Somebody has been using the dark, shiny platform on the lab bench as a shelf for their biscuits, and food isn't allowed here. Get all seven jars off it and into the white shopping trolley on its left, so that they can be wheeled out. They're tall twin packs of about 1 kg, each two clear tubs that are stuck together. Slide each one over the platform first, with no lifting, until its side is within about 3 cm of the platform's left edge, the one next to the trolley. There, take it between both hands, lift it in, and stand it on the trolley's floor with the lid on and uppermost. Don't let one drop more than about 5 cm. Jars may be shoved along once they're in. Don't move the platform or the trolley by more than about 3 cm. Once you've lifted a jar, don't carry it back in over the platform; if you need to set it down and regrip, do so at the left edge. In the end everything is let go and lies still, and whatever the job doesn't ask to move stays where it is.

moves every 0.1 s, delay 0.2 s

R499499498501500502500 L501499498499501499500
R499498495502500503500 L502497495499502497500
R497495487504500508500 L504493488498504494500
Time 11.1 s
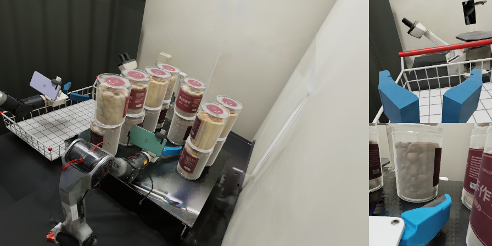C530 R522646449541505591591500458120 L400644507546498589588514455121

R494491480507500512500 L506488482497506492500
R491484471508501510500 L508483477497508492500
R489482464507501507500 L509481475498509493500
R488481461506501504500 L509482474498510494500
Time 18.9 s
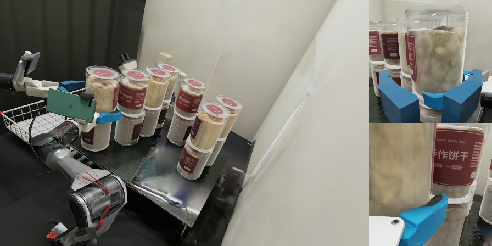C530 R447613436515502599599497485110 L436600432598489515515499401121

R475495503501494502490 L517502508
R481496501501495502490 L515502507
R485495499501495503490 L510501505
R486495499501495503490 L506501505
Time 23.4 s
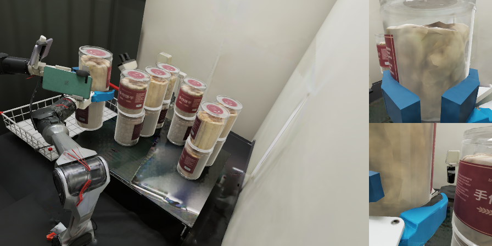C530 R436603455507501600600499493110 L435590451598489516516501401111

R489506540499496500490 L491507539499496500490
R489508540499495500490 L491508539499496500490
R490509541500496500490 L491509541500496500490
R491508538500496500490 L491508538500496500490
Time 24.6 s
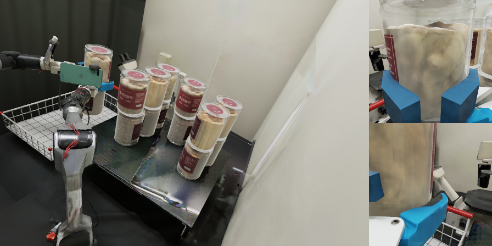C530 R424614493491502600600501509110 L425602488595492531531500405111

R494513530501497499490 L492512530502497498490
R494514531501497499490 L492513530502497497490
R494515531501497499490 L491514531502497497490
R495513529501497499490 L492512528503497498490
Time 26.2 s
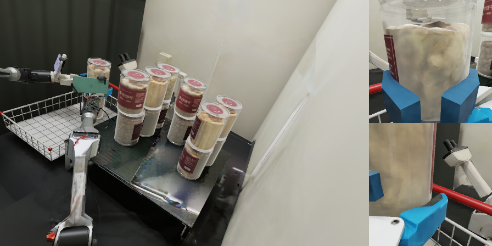C530 R415641525475505597597499526110 L417628521589493546546497411111

R502503502 L500500498504500498490
R502505502502501502490 L499503499504500499490
R502508502501501503490 L499506500503500500490
R502510502501501503490 L499507500503500500490
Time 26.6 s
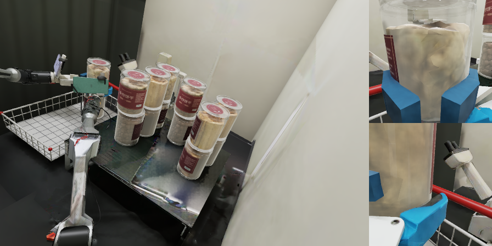C530 R415641526474504596596498526109 L416628522588491546546498411111

R502510502 L499507499
R502510502500501503490 L500507499
R502509501500501503490 L500506499
R503509501499501503490 L500506499
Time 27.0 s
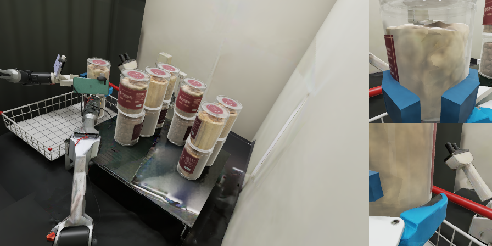C530 R415641526473503596596498527109 L416628522588490546546499411110

R503510501499502503490 L500506499
R503510501499502503490 L500506498
R503509501 L500506498
R502508501 L500506499
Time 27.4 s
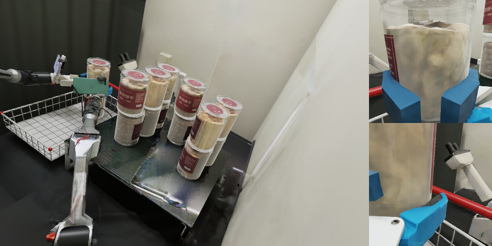C530 R415641526473502596596498527109 L416628522588490546546500411110

R502508501 L500506499
R502508501 L500506499
R502507501 L500506499
R501507501 L500505500
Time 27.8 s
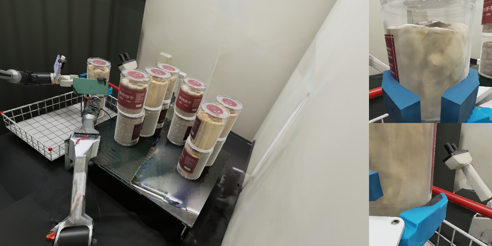C530 R415641526474502597597499526109 L416628521588489545546501411110

R501506501 L500505500
R502506501 L500505500
R501506501499500500514 L501502500
R501506501499500500513 L501500500
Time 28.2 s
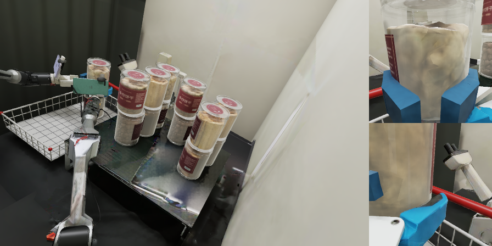C530 R415641526474501597597499526109 L416628521588489545546501411110

R501505501499500500510 L501498500
R504503501 L500497500
R504502501 L500497500
R504503501 L500498500
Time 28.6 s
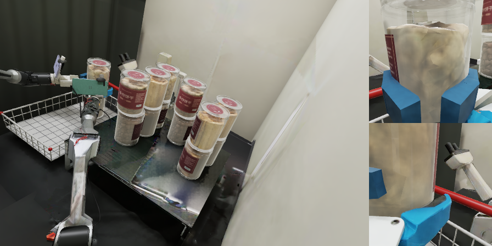C530 R414642526474501597597499526120 L416628521588489546546501411110

R504502501 L500498500
R504502501 L500498500
R504502501 L500498500
R503500501 L500498499
R503499501 L500498499
R503498501 L499498498
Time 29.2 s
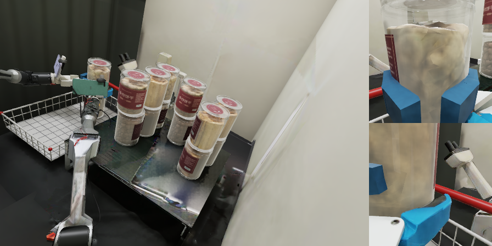C530 R414643526474502597597500526120 L417628522588490546546501411110

R502498500 L499498498
R501498500 L499498499
R501498500 L500498499
R501498500 L500498499
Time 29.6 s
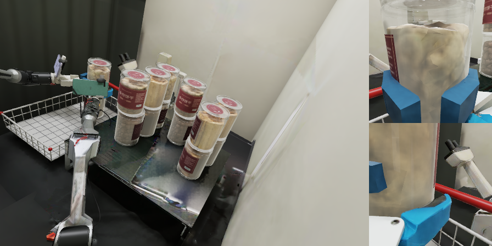C530 R414644526474503596596499526120 L417629522588490546546501411110

R500498500 L500498499
R500498500 L500498499
R500498500
R501498500
R501498500
R500498500
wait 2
R501498500
hold
R501498496 L498498503
R502497492499501500500 L496497506
R504493481498503501500 L491496516500499499490
R507484473499505501500 L486495525
R509477464500506501500 L482496533502497499490
R510475460500507501500 L480497537503496500490
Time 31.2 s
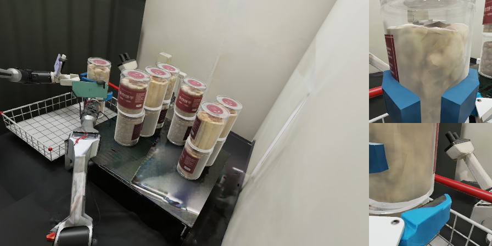C530 R416646519476509597597499524120 L415628525589490545545497411110

R510478466500506501500 L482497532503495501490
R512481466500507500500 L483497529503496501490
R513483463500507500500 L484497528503496501490
R514485464500507500500 L486497527503496501490
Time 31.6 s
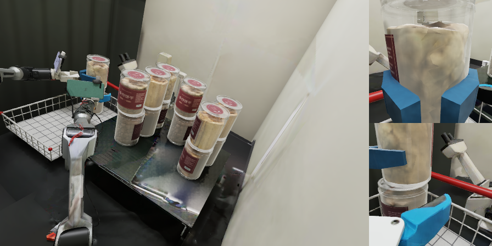C530 R417642509481511597598500520120 L411628533588490546546497411110

R514484462500507500500 L487497523503496501490
R514484460500507500500 L489498520504496501490
R513485462500507500500 L490498517504496501490
R514485462500507500500 L492498513504496501490
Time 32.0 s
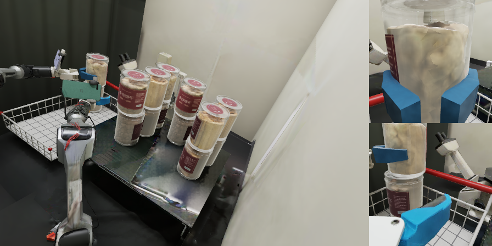C530 R420639494487514598599499513120 L408628539588490546546497411110

R515486460500508500500 L494498511503496501490
R515488463500507500500 L494498509503496501490
R516488462499507500500 L494498509503496501490
R516488460499507500500 L494498509503496501490
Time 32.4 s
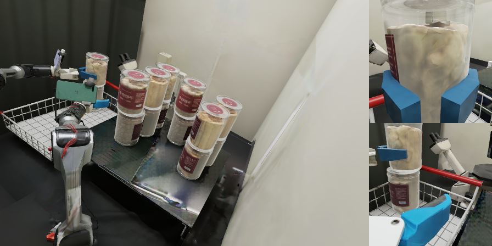C530 R423636481493516599600498507120 L407628539588490547546497411110

R516489462499507500500 L494498509503496501490
R516489462499507501500 L495500509503496501490
R517489461499507501500 L495501508503496501490
R516490463499506500500 L496502506502497500490
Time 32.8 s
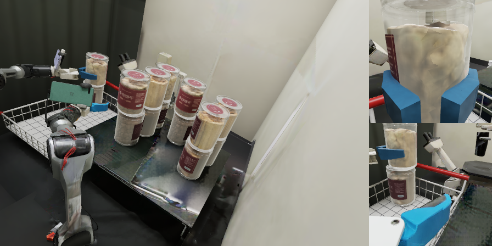C530 R427633469499518598600499501120 L407628540588490547547499412110

R517490462499506501500 L497502505
R519490461499506501500 L498501504
R518491463499506501500 L498501503
R521491463499506502500 L499502503499499500514
